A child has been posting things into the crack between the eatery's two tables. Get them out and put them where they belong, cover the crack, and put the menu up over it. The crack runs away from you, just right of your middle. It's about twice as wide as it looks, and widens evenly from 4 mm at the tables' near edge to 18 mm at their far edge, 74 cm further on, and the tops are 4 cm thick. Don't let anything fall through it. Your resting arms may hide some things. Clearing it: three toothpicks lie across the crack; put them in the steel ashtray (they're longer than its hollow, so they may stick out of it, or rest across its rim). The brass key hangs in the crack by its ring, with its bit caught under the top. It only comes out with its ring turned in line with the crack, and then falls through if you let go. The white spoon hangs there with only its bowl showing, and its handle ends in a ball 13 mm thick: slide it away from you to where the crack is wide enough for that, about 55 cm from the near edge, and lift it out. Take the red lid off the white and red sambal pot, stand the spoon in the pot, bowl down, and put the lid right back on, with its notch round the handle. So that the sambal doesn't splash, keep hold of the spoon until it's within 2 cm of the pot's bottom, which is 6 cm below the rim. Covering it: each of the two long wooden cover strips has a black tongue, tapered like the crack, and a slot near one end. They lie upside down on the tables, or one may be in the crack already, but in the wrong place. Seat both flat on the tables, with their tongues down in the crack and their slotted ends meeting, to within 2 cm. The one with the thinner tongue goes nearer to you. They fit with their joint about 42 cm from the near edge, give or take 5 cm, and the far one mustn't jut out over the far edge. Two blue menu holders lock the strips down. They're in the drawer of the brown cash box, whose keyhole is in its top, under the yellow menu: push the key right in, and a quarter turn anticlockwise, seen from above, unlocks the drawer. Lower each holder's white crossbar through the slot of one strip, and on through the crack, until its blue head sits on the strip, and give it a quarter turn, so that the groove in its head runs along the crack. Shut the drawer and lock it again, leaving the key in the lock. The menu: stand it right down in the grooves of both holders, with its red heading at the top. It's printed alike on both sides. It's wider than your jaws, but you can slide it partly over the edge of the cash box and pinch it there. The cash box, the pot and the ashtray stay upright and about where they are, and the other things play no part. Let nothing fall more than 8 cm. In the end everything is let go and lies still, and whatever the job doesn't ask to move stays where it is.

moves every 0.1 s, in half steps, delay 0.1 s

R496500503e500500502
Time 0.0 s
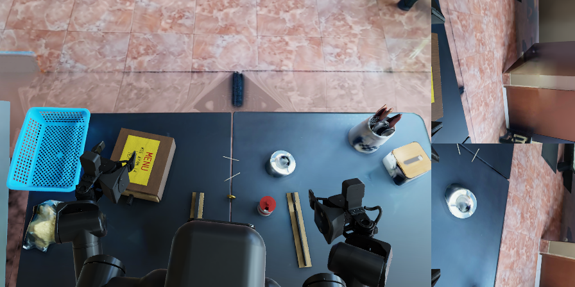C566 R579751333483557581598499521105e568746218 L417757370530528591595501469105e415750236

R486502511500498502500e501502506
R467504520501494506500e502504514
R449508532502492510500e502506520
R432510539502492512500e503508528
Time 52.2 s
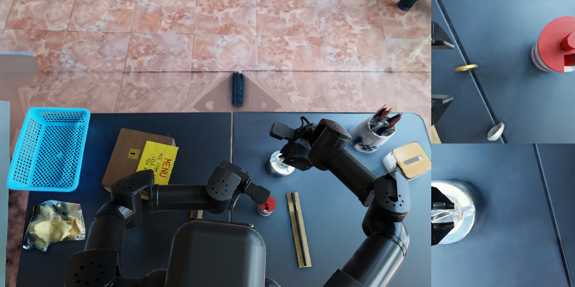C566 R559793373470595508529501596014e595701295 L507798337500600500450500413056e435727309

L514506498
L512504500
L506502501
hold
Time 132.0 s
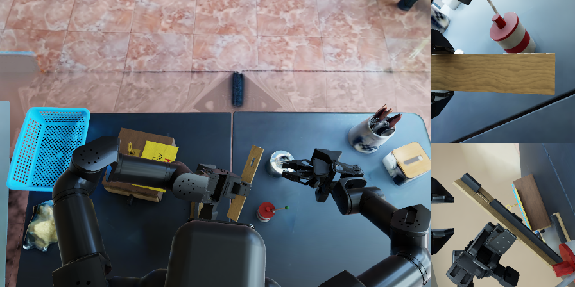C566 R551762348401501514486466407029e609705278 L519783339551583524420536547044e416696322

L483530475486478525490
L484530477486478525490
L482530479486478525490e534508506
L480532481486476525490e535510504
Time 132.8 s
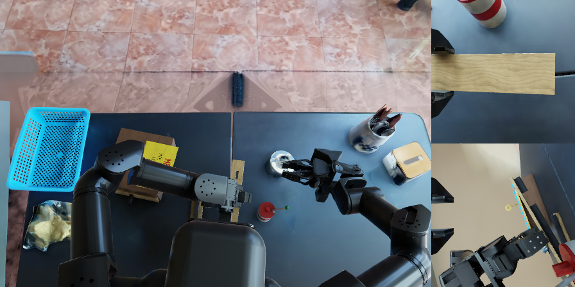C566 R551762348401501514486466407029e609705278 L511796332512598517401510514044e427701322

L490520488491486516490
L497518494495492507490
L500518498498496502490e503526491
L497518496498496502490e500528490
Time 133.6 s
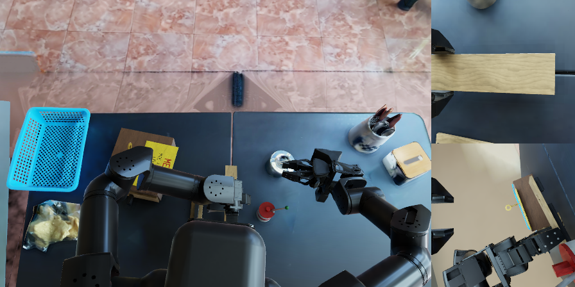C566 R551762348401501514486466407029e609705278 L509803330502599512400502505044e431708320

L497512496498500502490e499520492
L499512496e498522490
L500506498
hold
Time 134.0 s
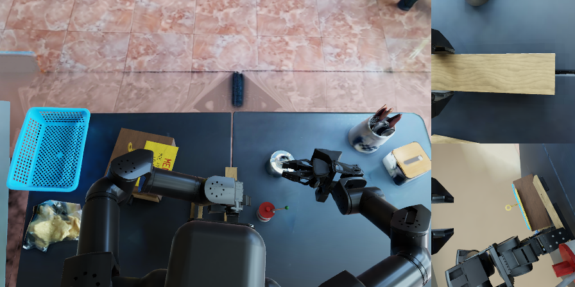C566 R551762348401501514486466407029e609705278 L509805329501599512400501505044e432710319

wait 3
L500502500
L500504498
L502508498
L503510495
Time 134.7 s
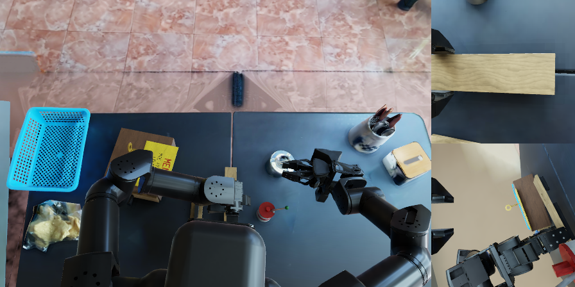C566 R551762348401501514486466407029e609705278 L509805329501599512400500505044e431711319

L503512495
L503514495e498520490
L502512498e498520490
L501512496
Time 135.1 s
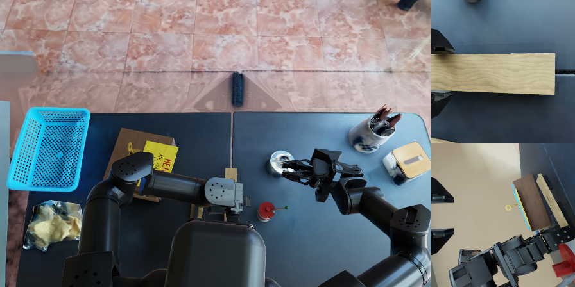C566 R551762348401501514486466407029e609705278 L509808329501599512400500505044e432713318

L500510500
L500510500
L502510498
L502512498
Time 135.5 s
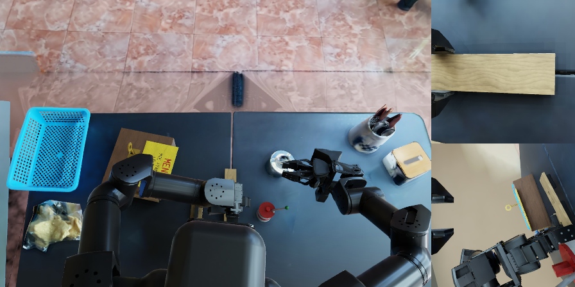C566 R551762348401501514486466407029e609705278 L509809329501599512400501505044e432715317

L501512496e501516492
L500508498496500501490e498516490
L499506496
L498504502496500501490
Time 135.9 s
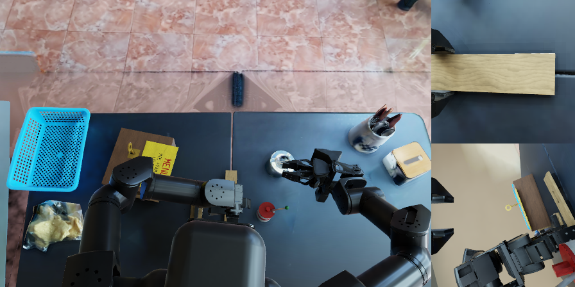C566 R551762348401501514486466407029e609705278 L509811329501599510400501505044e432716316

L498506500494500501490
L498506500
L498506498496500501490
L499506496
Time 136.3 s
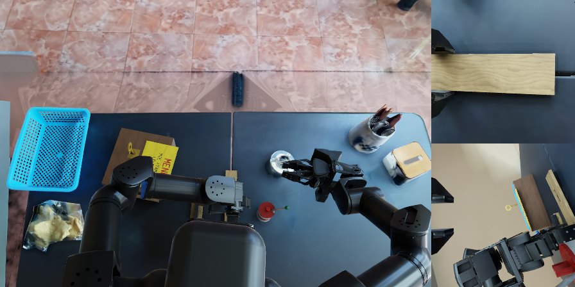C566 R551762348401501514486466407029e609705278 L509811329501600507400501505044e432717316

L498504490
L497504484e492516489
L497504484e492518489
L499504482
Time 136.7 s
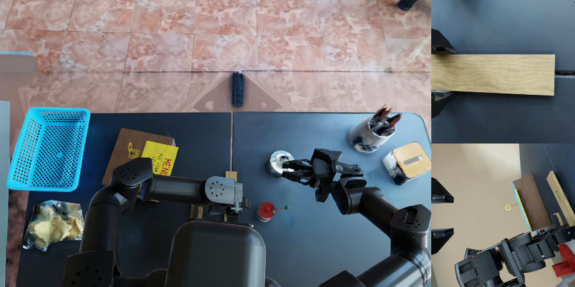C566 R551762348401501514486466407029e609705278 L509812327501600507400501505044e432718315

L499502482
L497500484
L497500484
L497502484
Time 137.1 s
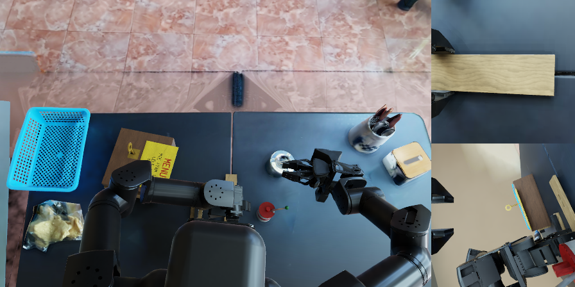C566 R551762348401501514486466407029e609705278 L509812325501600507400501505044e431719314

L497504484
L497502484
L497502482
L497502482e492514489
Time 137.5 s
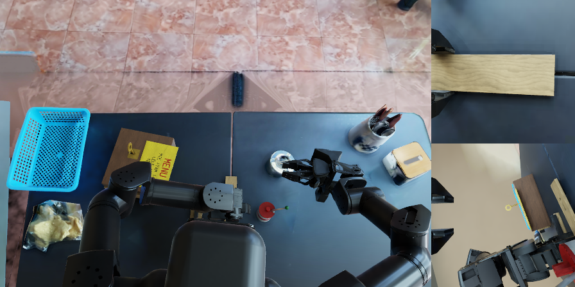C566 R551762348401501514486466407029e609705278 L509812322501600507400501505043e430720313

L497504482e492516489
L496504480
L497502482
L497502484
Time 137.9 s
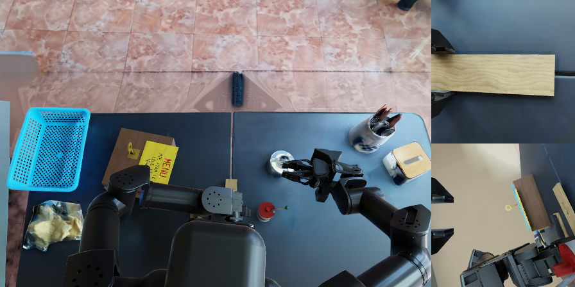C566 R551762348401501514486466407029e609705278 L509812320501600507400501505043e430722312

L497502482
L498502486
L497502492
L497502496
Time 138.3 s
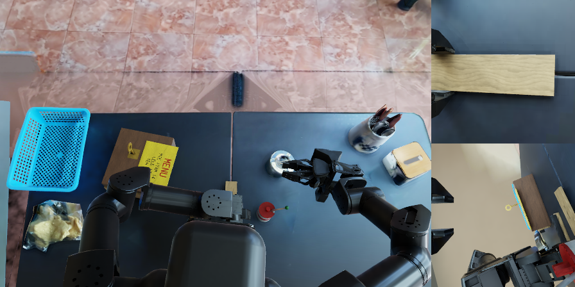C566 R551762348401501514486466407029e609705277 L509812318501600507400501505043e429723312

L497502496
L497502496
L497502496
L497502496
L497502496
L498502498
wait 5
R496500489497506496500 L498502498498500500517
R489500475495512493500 L498502498498500500517
R483496450492520489500 L498500500498500500515
